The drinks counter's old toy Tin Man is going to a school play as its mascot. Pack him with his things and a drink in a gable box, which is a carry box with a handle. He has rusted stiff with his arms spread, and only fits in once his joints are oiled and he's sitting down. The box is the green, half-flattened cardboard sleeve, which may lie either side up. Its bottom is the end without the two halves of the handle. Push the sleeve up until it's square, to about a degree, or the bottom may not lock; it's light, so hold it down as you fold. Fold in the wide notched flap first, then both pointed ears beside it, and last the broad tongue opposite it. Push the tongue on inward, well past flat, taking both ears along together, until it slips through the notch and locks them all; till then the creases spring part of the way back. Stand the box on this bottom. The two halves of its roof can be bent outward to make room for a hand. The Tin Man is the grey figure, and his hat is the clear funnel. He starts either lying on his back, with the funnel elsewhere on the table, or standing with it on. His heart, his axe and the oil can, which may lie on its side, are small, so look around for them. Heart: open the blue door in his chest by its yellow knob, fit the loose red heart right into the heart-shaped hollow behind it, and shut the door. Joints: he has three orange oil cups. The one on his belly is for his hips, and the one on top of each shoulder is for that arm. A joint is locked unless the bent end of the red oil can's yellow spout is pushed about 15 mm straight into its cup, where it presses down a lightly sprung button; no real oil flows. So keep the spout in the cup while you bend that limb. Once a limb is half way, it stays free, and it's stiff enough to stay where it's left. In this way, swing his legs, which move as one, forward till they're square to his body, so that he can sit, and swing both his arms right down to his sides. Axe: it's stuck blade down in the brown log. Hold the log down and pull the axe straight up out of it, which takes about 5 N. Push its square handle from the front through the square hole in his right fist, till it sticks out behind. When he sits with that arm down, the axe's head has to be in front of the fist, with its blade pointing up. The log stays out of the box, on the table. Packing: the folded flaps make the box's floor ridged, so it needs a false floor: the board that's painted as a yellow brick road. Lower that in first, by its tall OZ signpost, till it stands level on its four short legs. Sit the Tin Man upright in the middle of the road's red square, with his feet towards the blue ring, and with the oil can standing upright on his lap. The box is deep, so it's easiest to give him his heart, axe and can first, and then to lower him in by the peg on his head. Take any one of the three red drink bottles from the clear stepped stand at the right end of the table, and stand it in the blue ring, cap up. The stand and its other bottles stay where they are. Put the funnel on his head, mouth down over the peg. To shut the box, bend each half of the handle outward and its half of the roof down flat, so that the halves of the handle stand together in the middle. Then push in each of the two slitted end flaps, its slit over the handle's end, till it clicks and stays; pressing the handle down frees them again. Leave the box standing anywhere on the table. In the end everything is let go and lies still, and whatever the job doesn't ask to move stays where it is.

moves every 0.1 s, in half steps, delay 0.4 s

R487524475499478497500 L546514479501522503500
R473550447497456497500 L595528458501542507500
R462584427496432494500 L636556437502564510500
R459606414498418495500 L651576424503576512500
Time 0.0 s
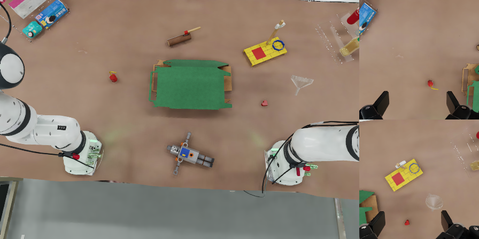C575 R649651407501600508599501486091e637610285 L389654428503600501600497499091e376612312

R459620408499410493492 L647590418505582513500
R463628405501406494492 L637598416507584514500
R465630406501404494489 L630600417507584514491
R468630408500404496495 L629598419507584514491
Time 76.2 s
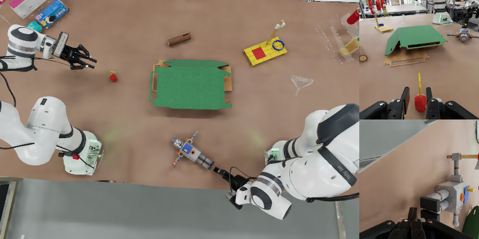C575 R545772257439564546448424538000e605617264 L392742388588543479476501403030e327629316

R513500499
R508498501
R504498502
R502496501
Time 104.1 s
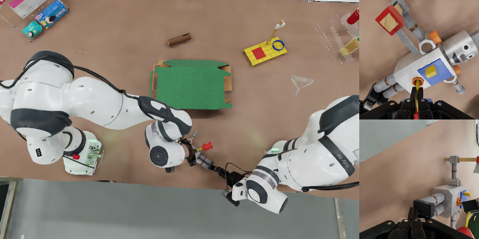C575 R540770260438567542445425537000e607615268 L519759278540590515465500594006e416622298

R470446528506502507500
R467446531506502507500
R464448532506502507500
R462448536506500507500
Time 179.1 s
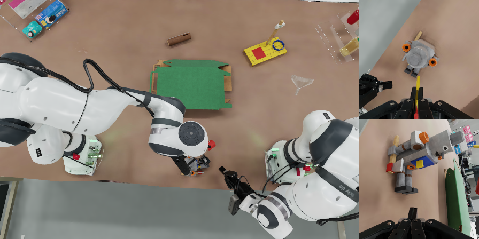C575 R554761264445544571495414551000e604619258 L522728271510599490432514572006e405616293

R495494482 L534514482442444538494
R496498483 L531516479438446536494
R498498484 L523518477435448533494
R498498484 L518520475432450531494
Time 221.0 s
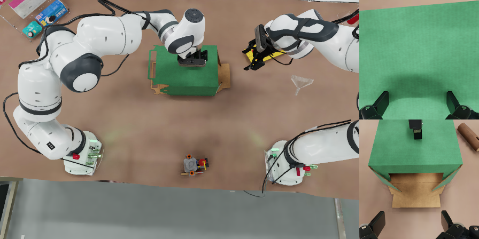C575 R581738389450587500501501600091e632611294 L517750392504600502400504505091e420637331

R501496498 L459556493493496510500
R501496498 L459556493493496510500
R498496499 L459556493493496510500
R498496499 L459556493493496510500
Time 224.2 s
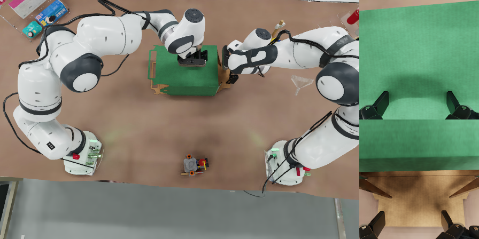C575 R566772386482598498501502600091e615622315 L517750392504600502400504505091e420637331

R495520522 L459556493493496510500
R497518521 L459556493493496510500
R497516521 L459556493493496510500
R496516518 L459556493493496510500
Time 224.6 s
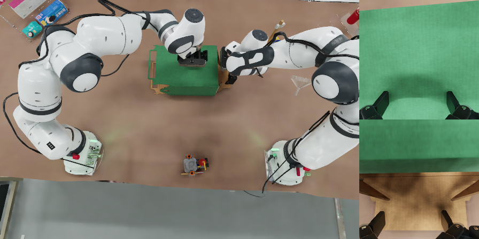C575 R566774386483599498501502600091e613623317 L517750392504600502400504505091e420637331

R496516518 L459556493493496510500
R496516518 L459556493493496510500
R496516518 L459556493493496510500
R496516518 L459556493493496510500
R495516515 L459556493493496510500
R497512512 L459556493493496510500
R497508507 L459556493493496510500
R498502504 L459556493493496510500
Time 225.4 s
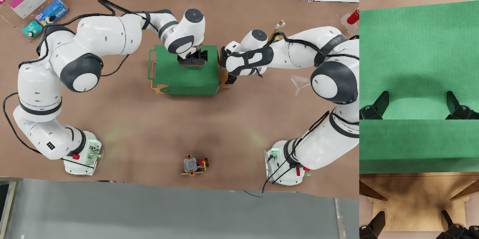C575 R566774387484599499501501600091e613624317 L517750392504600502400504505091e420637331

L459556493493496510500
R502496501 L459556493493496510500
R503496499 L459556493493496510500
R503496499 L459556493493496510500
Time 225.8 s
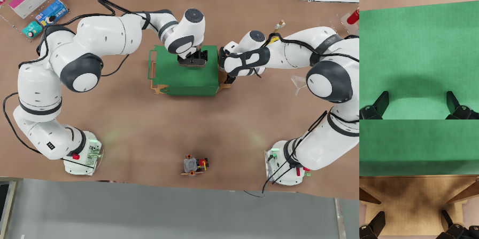C575 R565776389484599500501501600091e611625319 L517750392504600502400504505091e420637331

R503496499 L459556493493496510500
R503496499 L459556493493496510500
R501496498 L459556493493496510500
R501496498 L459556493493496510500
R501496498 L459556493493496510500
R501496498 L459556493493496510500
R501496498 L459556493493496510500
R492498499 L459556493493496510500
R484500497 L459556493493496510500
R477502499 L459556493493496510500
R470504498 L459556493493496510500
R463506499500500509500 L459556493493496510500
R458510501500500515500 L459556493493496510500
R454512502499502523500 L459556493493496510500
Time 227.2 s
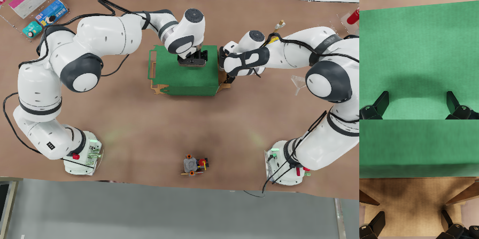C575 R564776389484599500501500600091e611626319 L517750392504600502400504505091e420637331

R451512503499500528500 L459556493493496510500
R461510505499498522500 L459556493493496510500
R473506506500496515500 L459556493493496510500
R489500506500496509500 L459556493493496510500
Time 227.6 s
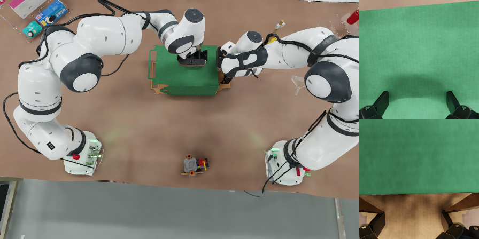C575 R559776388480598500502500600091e611626320 L517750392504600502400504505091e420637331

R501494503501498507500 L459556493493496510500
R510490502501498507500 L459556493493496510500
R518488499501498507500 L459556493493496510500
R523484497 L459556493493496510500
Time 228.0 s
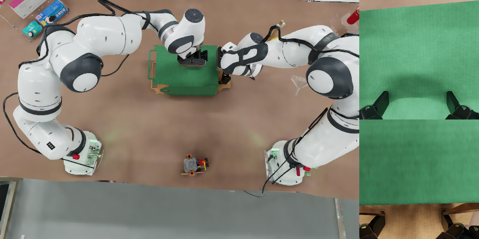C575 R557777389474596500502501600091e612627322 L517750392504600502400504505091e420637331

R527480492 L459556493493496510500
R534470487499496502479 L459556493493496510500
R538462484500496500479 L459556493493496510500
R541456481498496499461 L459556493493496510500
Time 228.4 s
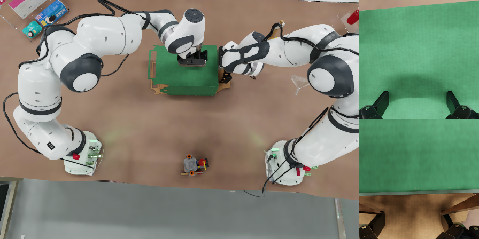C575 R559777390472596501503500600091e614627322 L517750392504600502400504505091e420637331

R548452480496494498471 L459556493493496510500
R554454476496494498460 L459556493493496510500
R559456475495496498469 L459556493493496510500
R561468474495496498460 L459556493493496510500
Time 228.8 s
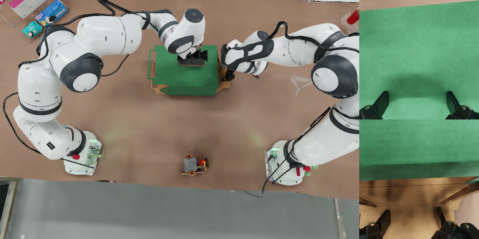C575 R563774392473596502503498600067e616625321 L517750392504600502400504505091e420637331

R561478474495496496467 L459556493493496510500
R546486474495496498477 L459556493493496510500
R537498475495496498483 L459556493493496510500
R530506476494494499493 L459556493493496510500
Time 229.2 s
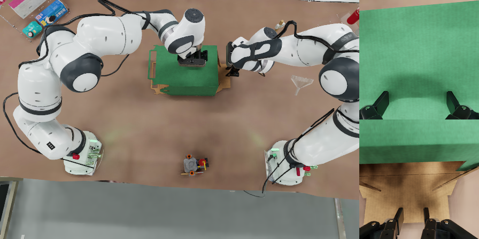C575 R570769392474597503503498600027e619622317 L517750392504600502400504505091e420637331

R529510478494494499500 L459556493493496510500
R523514482496494498500 L459556493493496510500
R515516485496494498500 L459556493493496510500
R508520486496494498500 L459556493493496510500
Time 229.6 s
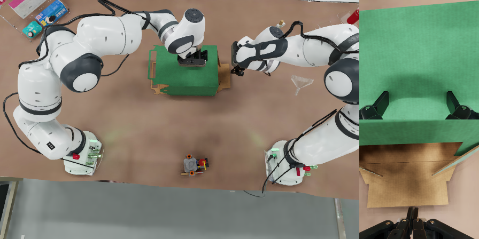C575 R576769391476597503504498600000e620620315 L517750392504600502400504505091e420637331

R505524489498494499500 L459556493493496510500
R504526491 L459556493493496510500
R502522495 L459556493493496510500
R502516496 L459556493493496510500
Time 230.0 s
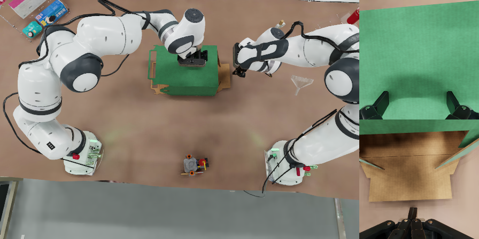C575 R578771390477597501503499600000e621621316 L517750392504600502400504505091e420637331

R499510497 L459556493493496510500
R498506499 L459556493493496510500
R498504499 L459556493493496510500
R498504499 L459556493493496510500
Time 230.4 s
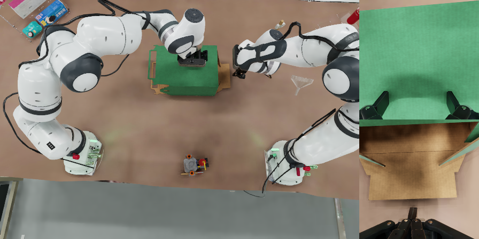C575 R579773389478598500503500600000e620621317 L517750392504600502400504505091e420637331

R498504499 L459556493493496510500
R496504498 L459556493493496510500
R496502498 L459556493493496510500
L459556493493496510500
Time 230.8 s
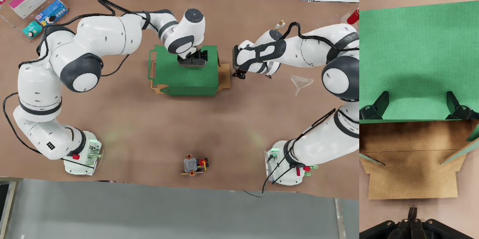C575 R579774389478598500502500600000e620622317 L517750392504600502400504505091e420637331

L459556493493496510500
L459556493493496510500
R497504501 L459556493493496510500
R497508501 L459556493493496510500
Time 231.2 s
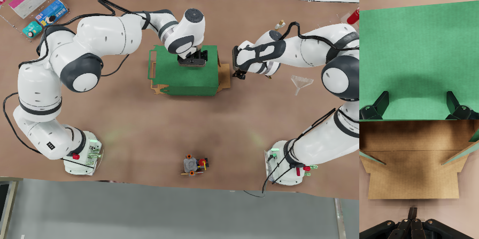C575 R579774389478598500500500600000e620622318 L517750392504600502400504505091e420637331

R499512502 L459556493493496510500
R499516502 L459556493493496510500
R497516501 L459556493493496510500
R497516503 L459556493493496510500
R497516503 L459556493493496510500
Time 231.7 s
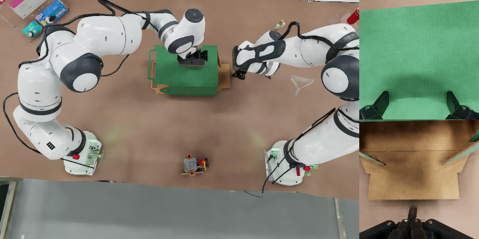C575 R579775388478597500501500600000e620622318 L517750392504600502400504505091e420637331

R496516505 L459556493493496510500
R500500500 L459556493493496510500
L459556493493496510500
L459556493493496510500
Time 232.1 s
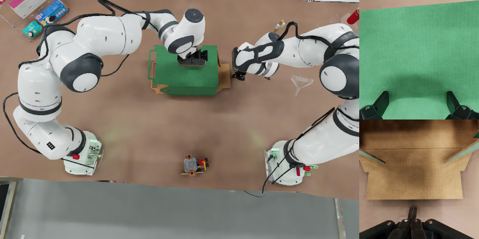C575 R579777388478597501501500600000e620623319 L517750392504600502400504505091e420637331

L459556493493496510500
R493500501 L459556493493496510500
R485500500 L459556493493496510500
R478500501 L459556493493496510500
R473500501 L459556493493496510500
R471500502 L459556493493496510500
R468500503 L459556493493496510500
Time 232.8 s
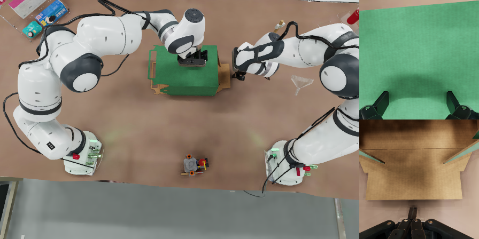C575 R578777388477597501501500600000e620623320 L517750392504600502400504505091e420637331

R475500502 L459556493493496510500
R482500501 L459556493493496510500
R487492501 L461556494494496508500
R486486503499502502500 L461556494494496508500
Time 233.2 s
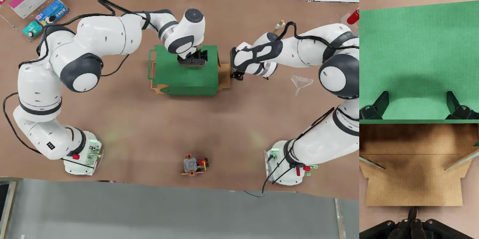C575 R575776388477597501500499600000e619623320 L517750392504600502400504505091e420637331

R484478502498502504500 L461556494494496508500
R482470501498504505500 L461556494494496508500
R480464500497502512500 L461556494494496508500
R479460497498502519500 L461556494494496508500
R478458495497500523500 L461556494494496508500
R480458491498498525500 L461556494494496508500
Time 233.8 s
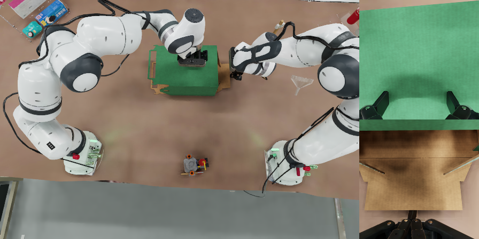C575 R574776389476597501500499600000e619623320 L517750392504600502400504505091e420637331

R479466489496496535500 L461556494494496508500
R477474488496496544500 L461556494494496508500
R478482490497496551500 L461556494494496508500
R478486495498496556500 L461556494494496508500
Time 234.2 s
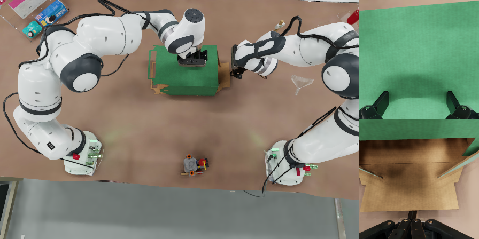C575 R573773390468595502503499600000e622623320 L517750392504600502400504505091e420637331

R477492499499496556500 L461556494494496508500
R473496501499496558500 L461556494494496508500
R467490505501496542500 L461556494494496508500
R463482506500498526500 L461556494494496508500
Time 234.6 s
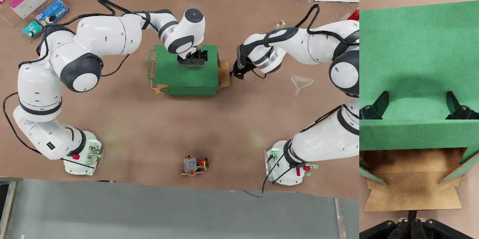C575 R571771388448585502503500600000e627623321 L517750392504600502400504505091e420637331

R456472505500498515500 L461556494494496508500
R452464501500496509500 L461556494494496508500
R446458498499496506500 L461556494494496508500
R440452498 L461556494494496508500
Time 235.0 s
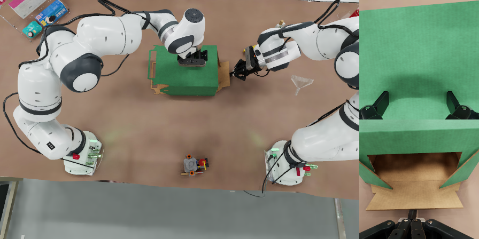C575 R571771389431572502503500600000e632625325 L517750392504600502400504505091e420637331

R449456497 L461556494494496508500
R459462495 L461556494494496508500
R475472493 L461556494494496508500
R483478495 L461556494494496508500
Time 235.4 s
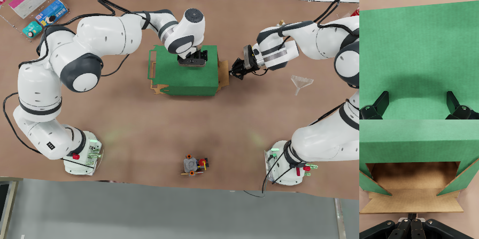C575 R565769389429571501501499600000e632625326 L517750392504600502400504505091e420637331

R487480494 L461556494494496508500
R487480494 L461556494494496508500
R487480494 L461556494494496508500
R487480494 L461556494494496508500
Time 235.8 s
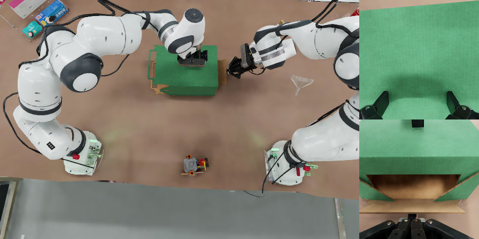C575 R562767389429570501500499600000e631625325 L517750392504600502400504505091e420637331

R467476495 L461556494494496508500
R452470494 L461556494494496508500
R439474495 L461556494494496508500
R436482496498500504500 L461556494494496508500
R447492496499500506500 L461556494494496508500
R461502498499500506500 L461556494494496508500
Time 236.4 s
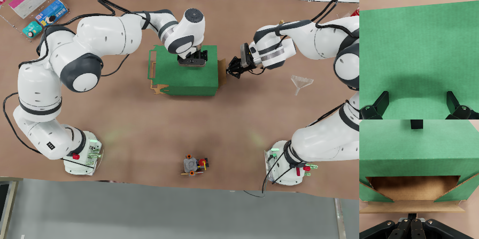C575 R560765389429570501501500600000e630624324 L517750392504600502400504505091e420637331

R471510501499500508500 L461556494494496508500
R472514503500500509500 L461556494494496508500
R466520503501498513500 L461556494494496508500
R462524503501498518500 L461556494494496508500
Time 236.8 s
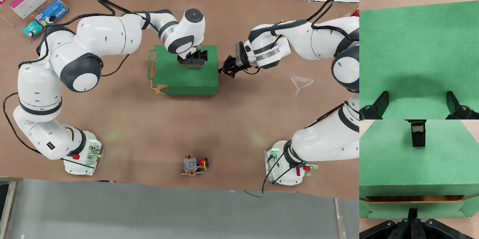C575 R552762388427568501501500600000e628624323 L517750392504600502400504505091e420637331

R457528503500496520500 L461556494494496508500
R454530502501496522500 L461556494494496508500
R454534502500496520500 L462556492494496508500
R454536502500496515500 L462556492494496508500
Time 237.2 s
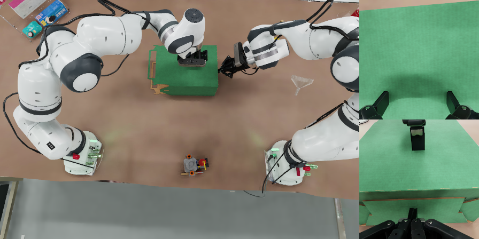C575 R550763389425566502503500600000e628625325 L517750392504600502400504505091e420637331

R464530502500496511500 L462556492494496508500
R473524501501496507500 L462556492494496508500
R482518501502496505500 L462556492494496508500
R487516501 L462556492494496508500
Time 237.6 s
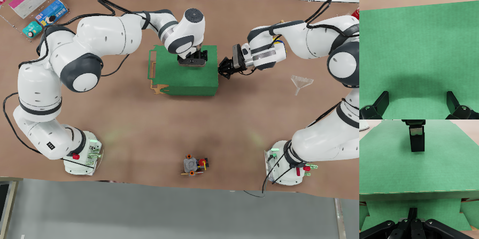C575 R546765389420560502503501600000e629628329 L517750392504600502400504505091e420637331

R518506499502496496500 L462556492494496508500
R548498499501496487500 L462556492494496508500
R564494499501496483500 L462556492494496508500
R586480498500498476500 L462556492494496508500
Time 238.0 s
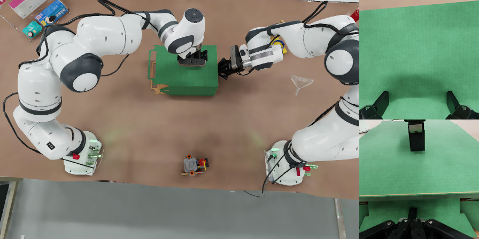C575 R544767389419559501502501600000e629630331 L517750392504600502400504505091e420637331

R597470492499498473500 L462556492494496508500
R593466488499500473500 L462556492494496508500
R600452485500500470500 L462556492494496508500
R610442483500500465500 L462556492494496508500
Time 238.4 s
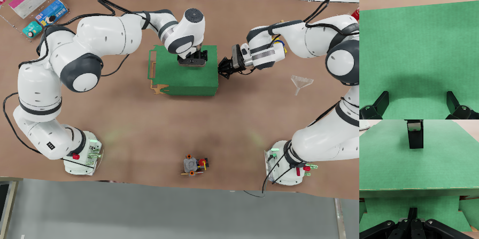C575 R549766390422562501501500600000e629628328 L517750392504600502400504505091e420637331

R618430484500500461500 L462556492494496508500
R621420483500500461500 L462556492494496508500
R590440483500500470500 L462556492494496508500
R559464480499500482500 L462556492494496508500
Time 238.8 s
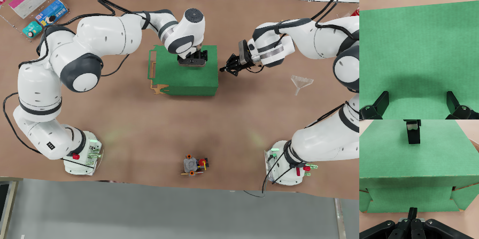C575 R561760391429571500501501600000e630621319 L517750392504600502400504505091e420637331

R533490475498500490500 L462556492494496508500
R521506477496498494500 L462556492494496508500
R519510482495498496500 L462556492494496508500
R516508488495498496500 L462556492494496508500
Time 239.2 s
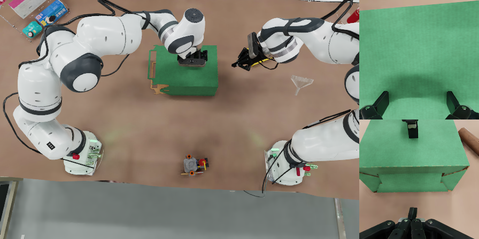C575 R573749391441581503502498600000e630615307 L517750392504600502400504505091e420637331

R516506489495498496500 L462556492494496508500
R516506489 L462556492494496508500
R513506490 L462556492494496508500
R513506490 L462556492494496508500
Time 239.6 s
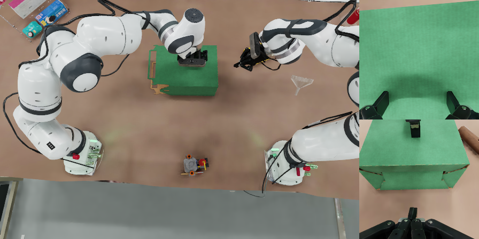C575 R574749390441581502502499600000e630614304 L517750392504600502400504505091e420637331

R513506490 L462556492494496508500
R513506490 L462556492494496508500
R513506490 L462556492494496508500
R510504491 L462556492494496508500
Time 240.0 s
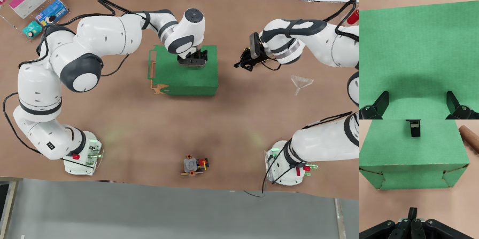C575 R574749390442581502502499600000e630614304 L517750392504600502400504505091e420637331

R506502492 L462556492494496508500
R502500495 L462556492494496508500
L462556492494496508500
L462556492494496508500
L462556492494496508500
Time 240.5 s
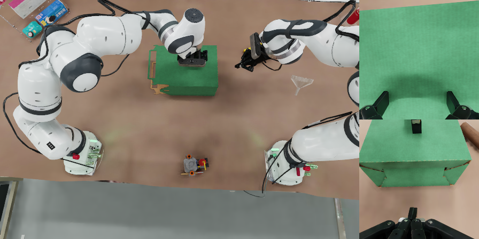C575 R576750389443582501502500600000e630614304 L517750392504600502400504505091e420637332

L470540493494496508500
L480526496494496508500
L490510498494496508500
L500496500494496508500
L496448505486488507500
L490398509477478503500
L463392530459460495494
L435404550444446489494
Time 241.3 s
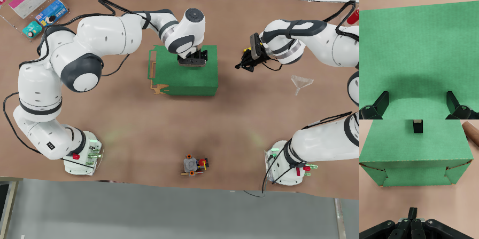C575 R576750389443582500501501600000e630614304 L517750392503600502400503504091e420638332

L411438568436438483487
L401466577433434479492
L408486576435432474485
L418496573437432468492
